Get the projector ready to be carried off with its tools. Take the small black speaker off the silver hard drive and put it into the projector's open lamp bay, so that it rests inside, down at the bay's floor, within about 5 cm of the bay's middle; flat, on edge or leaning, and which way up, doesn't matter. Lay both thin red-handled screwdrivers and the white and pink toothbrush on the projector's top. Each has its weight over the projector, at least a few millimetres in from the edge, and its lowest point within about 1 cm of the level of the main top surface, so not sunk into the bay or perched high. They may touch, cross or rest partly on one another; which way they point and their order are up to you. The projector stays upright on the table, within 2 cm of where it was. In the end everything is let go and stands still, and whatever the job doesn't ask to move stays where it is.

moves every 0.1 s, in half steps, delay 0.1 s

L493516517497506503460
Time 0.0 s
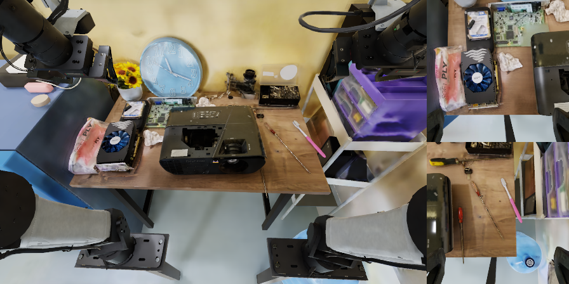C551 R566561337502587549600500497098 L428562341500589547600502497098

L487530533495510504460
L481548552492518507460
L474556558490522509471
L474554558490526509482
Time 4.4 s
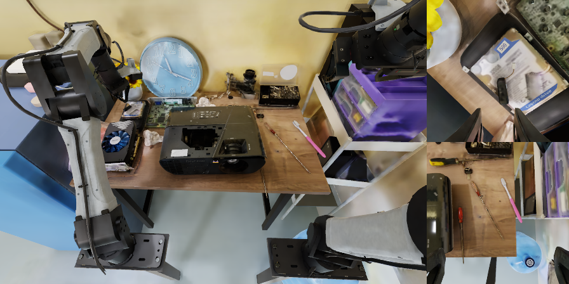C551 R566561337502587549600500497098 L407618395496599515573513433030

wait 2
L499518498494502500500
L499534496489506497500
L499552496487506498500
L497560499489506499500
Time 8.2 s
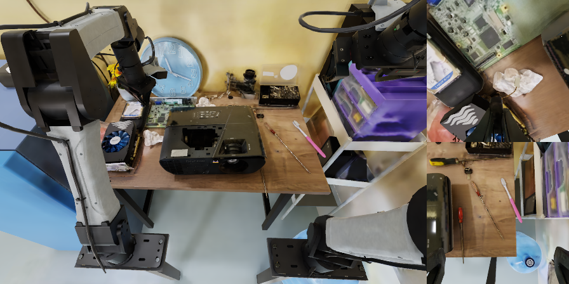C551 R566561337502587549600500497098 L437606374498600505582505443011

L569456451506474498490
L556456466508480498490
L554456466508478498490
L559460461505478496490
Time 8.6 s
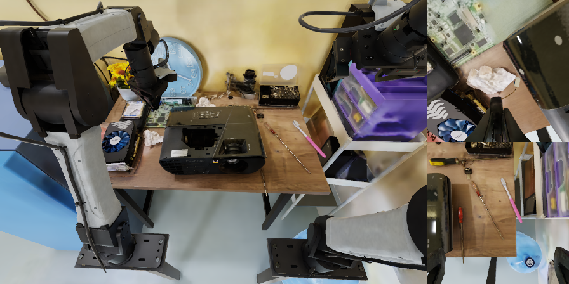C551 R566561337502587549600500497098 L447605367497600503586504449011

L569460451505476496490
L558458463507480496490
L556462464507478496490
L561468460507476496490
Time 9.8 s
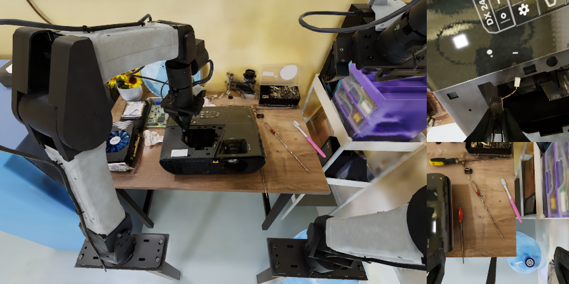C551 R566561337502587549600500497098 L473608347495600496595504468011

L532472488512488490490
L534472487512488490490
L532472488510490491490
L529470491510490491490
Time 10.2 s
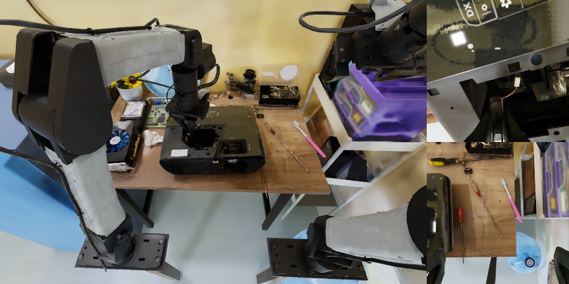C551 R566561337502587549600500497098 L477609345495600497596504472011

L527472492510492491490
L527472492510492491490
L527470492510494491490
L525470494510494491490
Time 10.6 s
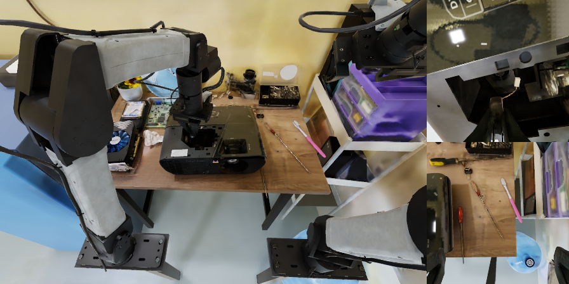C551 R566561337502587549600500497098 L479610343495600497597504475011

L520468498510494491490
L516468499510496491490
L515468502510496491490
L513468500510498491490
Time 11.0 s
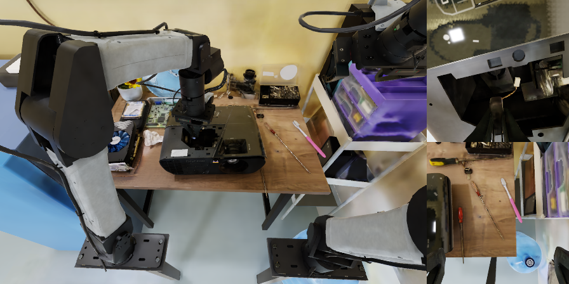C551 R566561337502587549600500497098 L480610342495600497597504476011

L513466502510498491490
L513466502510498491490
L513470502508498491490
L509480503505500494490
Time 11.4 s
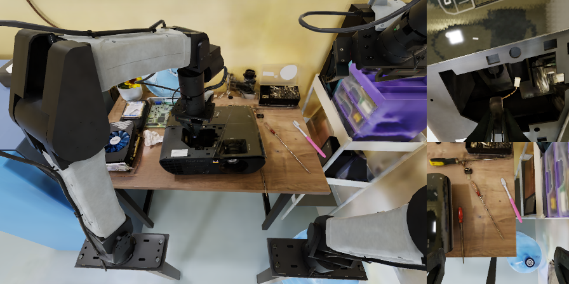C551 R566561337502587549600500497098 L481608342497600499597503477011

L508488506
L506490506
L504492505
hold
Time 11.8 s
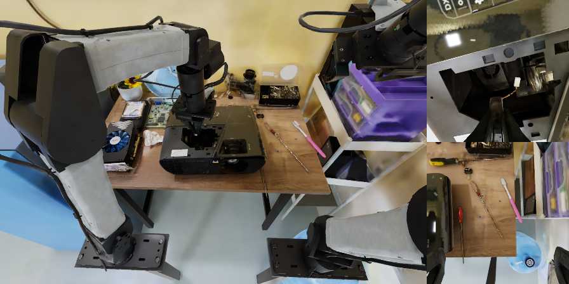C551 R566561337502587549600500497098 L482606343499600501597501477011

hold
hold
hold
hold
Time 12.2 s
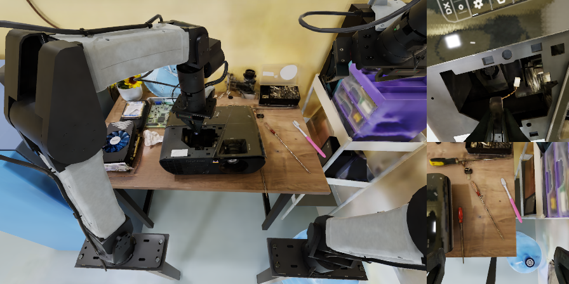C551 R566561337502587549600500497098 L482606343499600502597501477011

hold
L503526497
L508550493
L506570486
L497576478493498504490
L492570481493498504490
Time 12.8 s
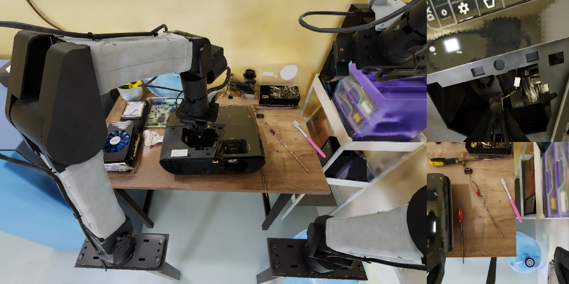C551 R566561337502587549600500497098 L484611344501600504597500477011

L491554484493498504490
L491550484493500504490
L491548486493500504490
L491550484493500504490
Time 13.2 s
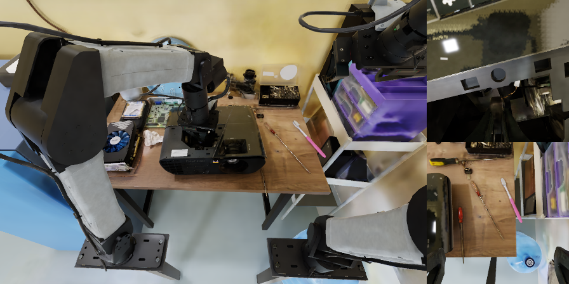C551 R566561337502587549600500497098 L484617343501600504597500477011

L491548484493500504490
L491546484491500505490
L491546484491500505490
L491548484491500505490
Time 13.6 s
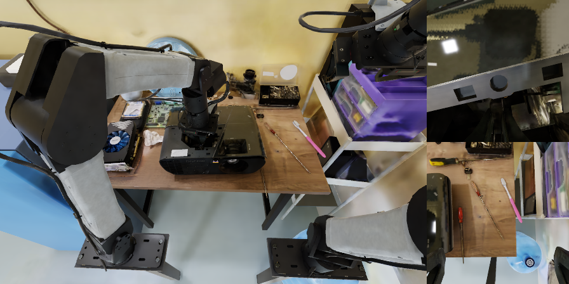C551 R566561337502587549600500497098 L484619343502600505597500477011

L490548482490500507490
L488544483490500507490
L491538484492500507490
L489534485492498507490
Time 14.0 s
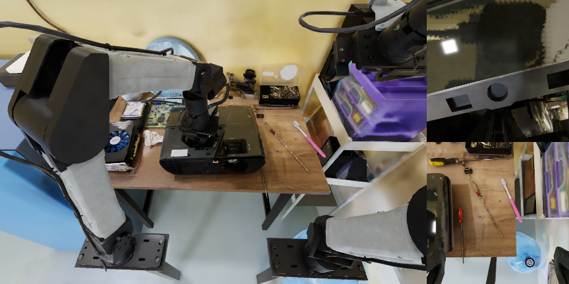C551 R566561337502587549600500497098 L484621343502600505597500477011

L489534485492498507490
L489534485492500507490
L489534485492500507490
L490526488493500504490
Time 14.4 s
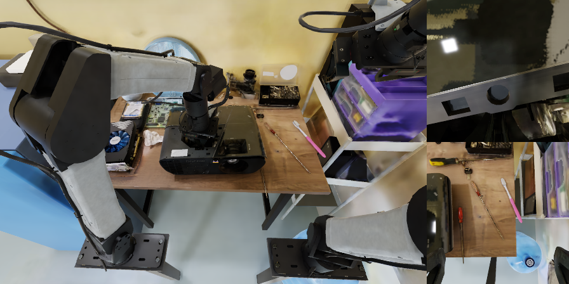C551 R566561337502587549600500497098 L484623342501600503597500477011

L494514494
L497506499
hold
hold
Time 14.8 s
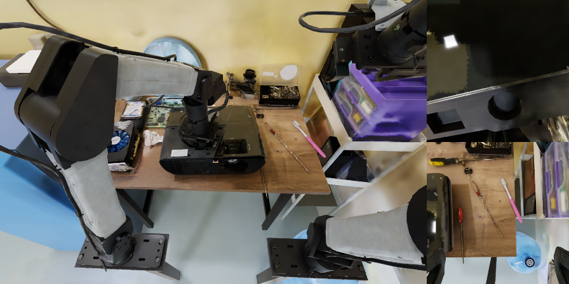C551 R566561337502587549600500497098 L483626341499600501597501477011

hold
R493518513497496499460 L500500500500500500514
R488536523493492498460 L500500500500500500510
R482558535489488497460 L500500500500500500507
R476568543487484498476
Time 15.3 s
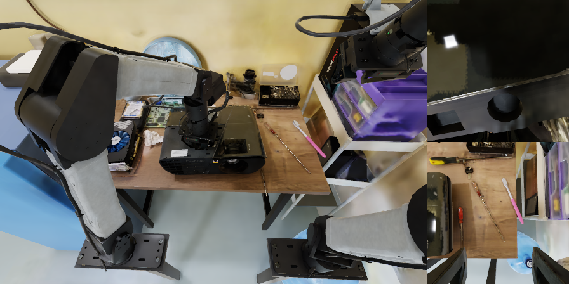C551 R565564339501588548600500499053 L483626341499600501597501477021

R477568541486484496488
R477568541486484496500 L500484500
R476568543486484494500 L500468500
R476570543486482494500 L501454502
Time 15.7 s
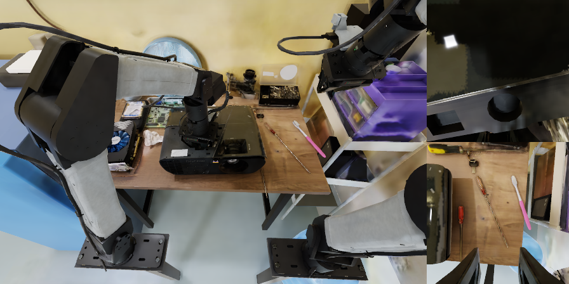C551 R561575346497591542600500507036 L483626341499600501597501477020

R476572543486482494500 L504436507
R475572541486482494500 L508422512505500496500
R475572541486482494500 L511414515509500495500
R475574541486482494500 L512406517512500492500
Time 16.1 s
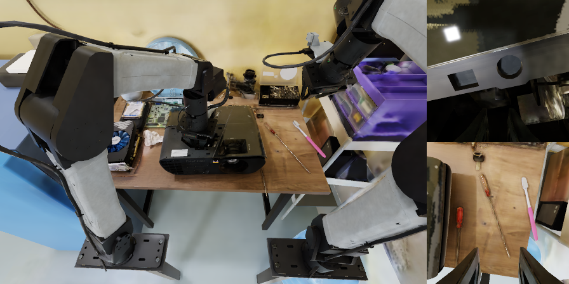C551 R557586353496594534599499516036 L482620340496600497597503477020

R475576541486482494500 L509400514512500492500
R475574539486482496500 L507394515514500491500
R476576537486480496500 L487394512516500491540
R476576539488480495500 L465396509516500491540
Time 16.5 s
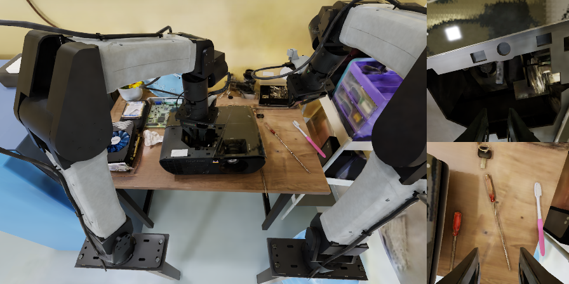C551 R553598360494596526597499524036 L483610340496600497597503477030

R476572539488480495500 L450400507514502491540
R476572537488480495500 L434418510514502491539
R479568540490480495500 L425436507514504491527
R479562546494480495500 L416448499513506494509
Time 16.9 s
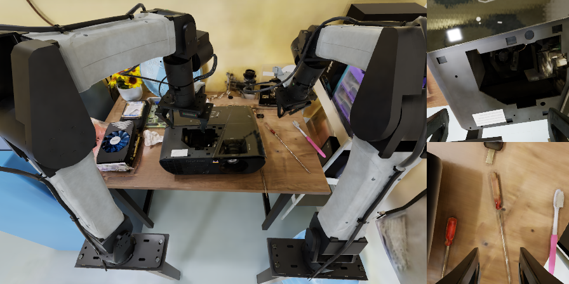C551 R550613364494599515594501533036 L474600341498600500598502480093

R481552546496480495500 L412458488508508498500
R483546541499482496500 L411466484506510498500
R485540538499484496500 L412470486504510499500
R489522531501488497500 L441474487504510499500
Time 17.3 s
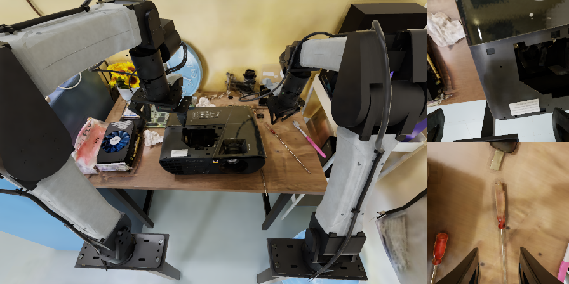C551 R548624368494599508592502540036 L460596342499600503598501481098

R491506526503492497500 L450474486504512499500
R493494523506494498500 L451476484503510497500
R493490523508494498500 L445474484503508497500
R493492519506496498500 L453474485506508498500
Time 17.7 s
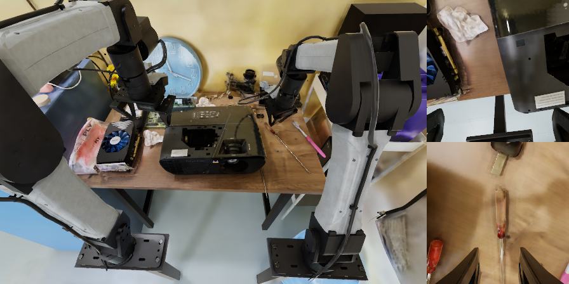C551 R548627370494600507590502543036 L450594341499600502598501480098

R493494519506496498500 L466476485506508498500
R495496516 L477478486506508498500
R497498509 L481480485503506497500
L481480485503506497500
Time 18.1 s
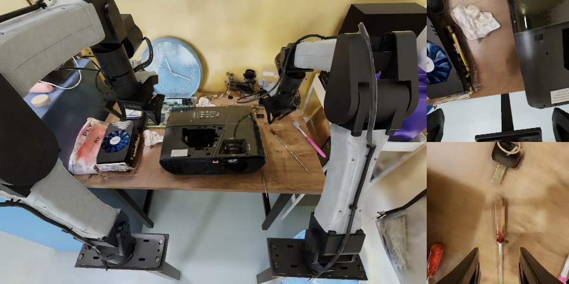C551 R547626372495599509590501544036 L445593341499600503598501479098

L481480485503504497500
L481478487506504498500
L481478487506504498500
L483478486506504498500
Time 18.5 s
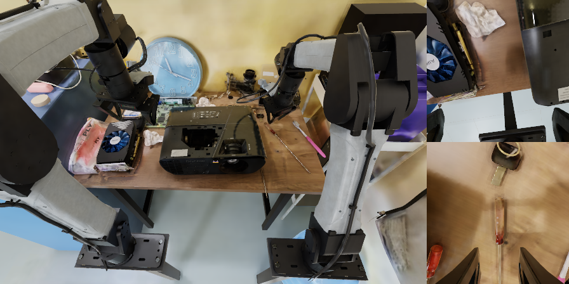C551 R547626372495599509590500545036 L442593341499600503598501479098

L490480487506504498500
L494480487504504499500
L496480487
L496480489
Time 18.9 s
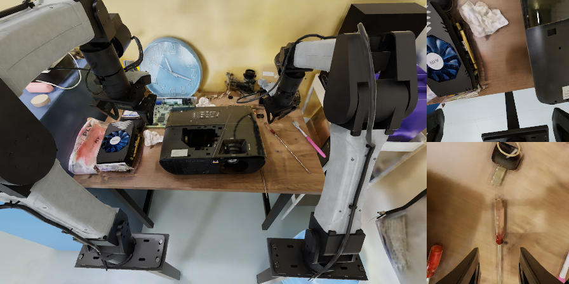C551 R547626372495599509589500545036 L440593341499600503598501478098

L497480490506502498500
L497480490506502498500
L500482492506502498500
L501488496
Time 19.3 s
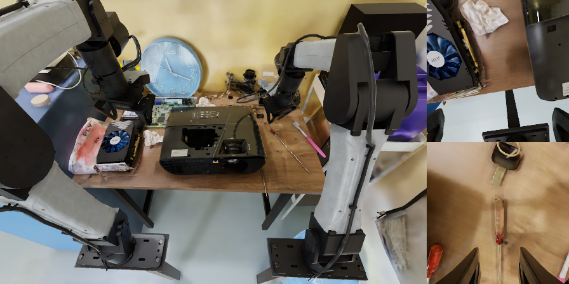C551 R547626372495599509589500545036 L440592340500600504597501477098

L500494500
hold
hold
hold
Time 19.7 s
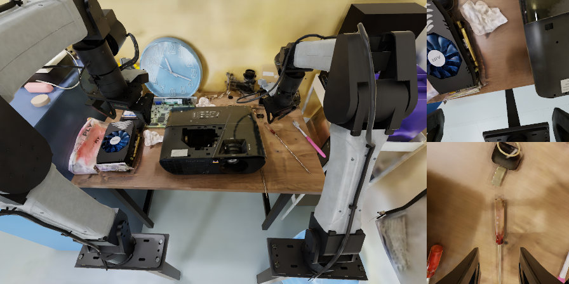C551 R547626372495599509589500545036 L440591339500600505597501477098

hold
R501522497500502500500
R501546497500504500500
R500568487496506499500
R502586472487506500500
R501574470485506500500
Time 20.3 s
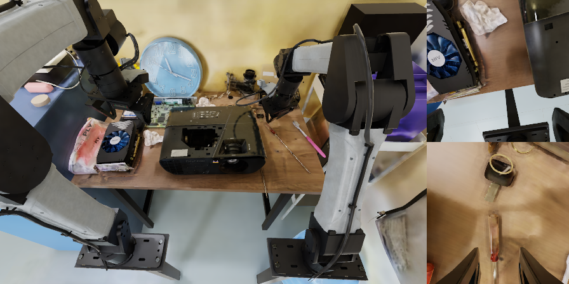C551 R546630376495599515590498544036 L440591339500600505597501477098

R502556472487504500500
R501536477492504500500
R501528477494504500500
R501524475492504500500
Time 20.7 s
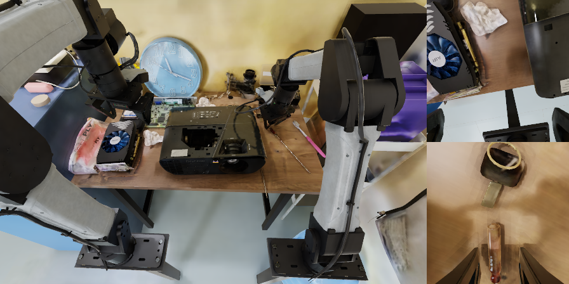C551 R546637375495599513590499543036 L440590339500600505597501477098

R502522472490502501500
R501520475492502500500
R501520475492502500500
R502520474491502499500
R502520474491502499500
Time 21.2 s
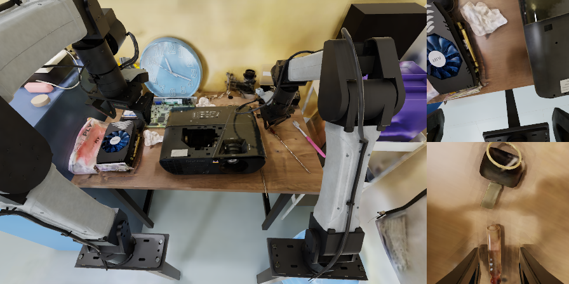C551 R546637375495599513590499543036 L440590339500600505597501477098

R500514481494502500464
R500508487496502499464
R501506491496502499488
R501506491497502499492
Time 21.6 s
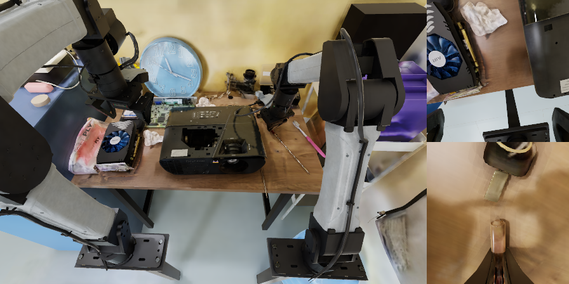C551 R546639373495599511590500543009 L440590339500600505597501477098

R502504493497500499492
R502506493497500499492
R502480493
R501454491
R497410490497508499492
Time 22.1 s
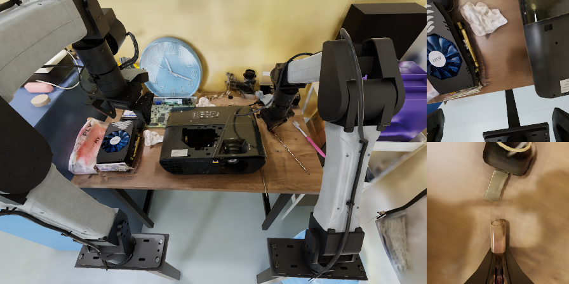C551 R546639372495599509591501542009 L440590339500600505597501477098

R490366503504516501492
R482326522516524499492
R484346543528520502492
R481340539528522502492
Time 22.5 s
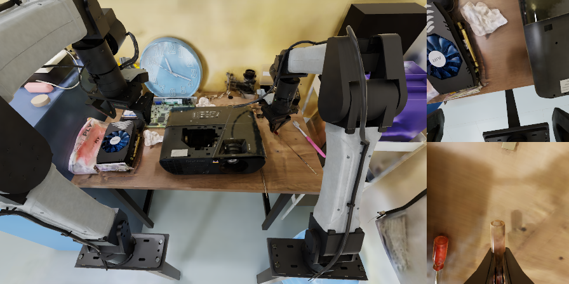C551 R545628365497600497593504536009 L440590339500600505597501477098

R459354511519526500492
R434352496516530499492
R417380490521528500492
R417406490524526503492
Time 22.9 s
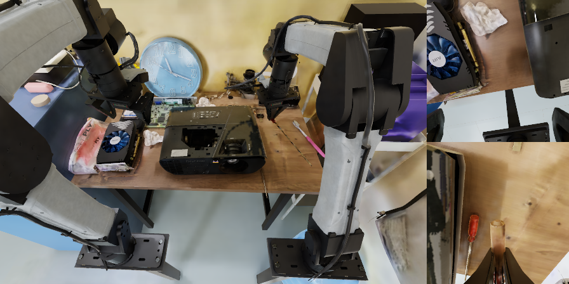C551 R538613363500600496597501526009 L440590339500600505597501477098

R424428486520526504492
R448442489516520503492
R448450483513520502492
R441454479513518502492
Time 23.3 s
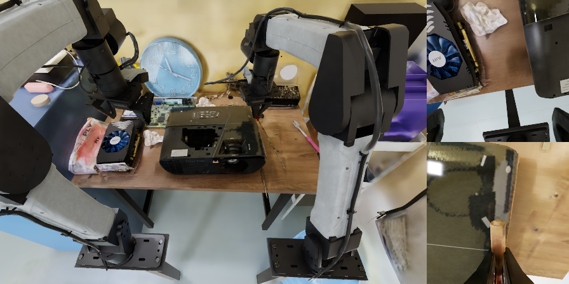C551 R525608359501600499598500518009 L440590339500600505597501477098

R428454470511518503492
R447454477512516505492
R449460478512518505492
R449462478512520505492
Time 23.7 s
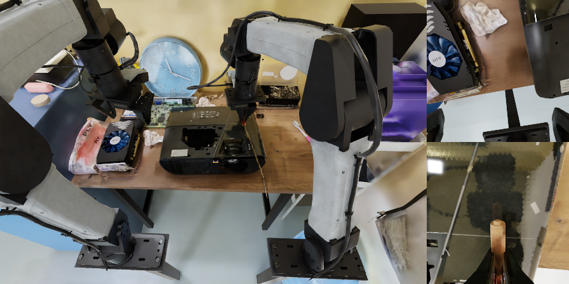C551 R515608354502600499599498512009 L440590339500600505597501477098

R444464475512518505492
R455464483510514505492
R477476494510512505492
R493486504513510507492
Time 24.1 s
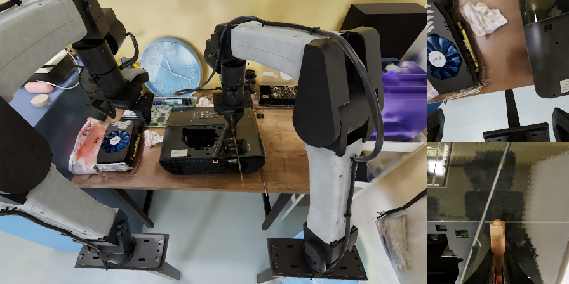C551 R507608349503600498600497506009 L440590339500600505597501477098

R498492507510506505492
R498484507513502507492
R497480509513500507492
R499486509510500505492
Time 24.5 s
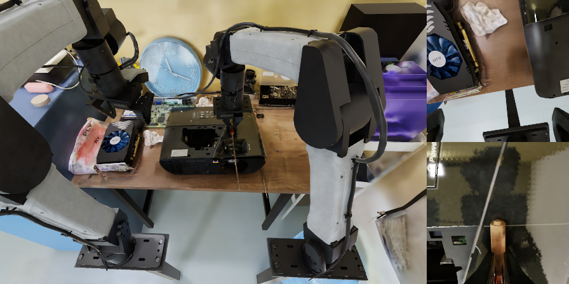C551 R507611349503600499600497503009 L440590339500600505597501477098

R501490510510500505492
R504496511508500504492
R504500511507500502492
R504500511
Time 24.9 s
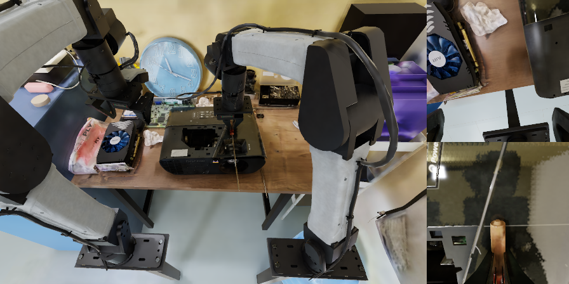C551 R507611349502600501600498503009 L440590339500600505597501477098

R504500511
R504500511
R504500511
R504500511
R504500511
R504500511
R504500511
R504500511
R504500511
R504500511
R504500511
R504500511
R504500511504500501514
R504500511503500501513
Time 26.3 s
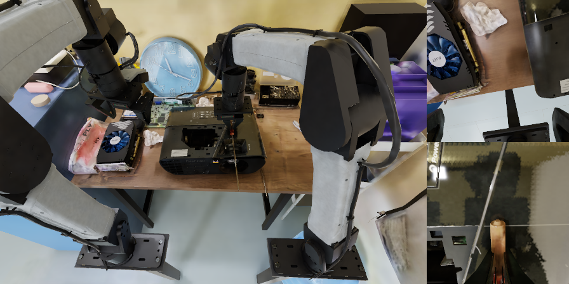C551 R507611349502600502600498503010 L440590339500600505597501477098

R504500511503500501510
R499500509
R496500508
R495500506
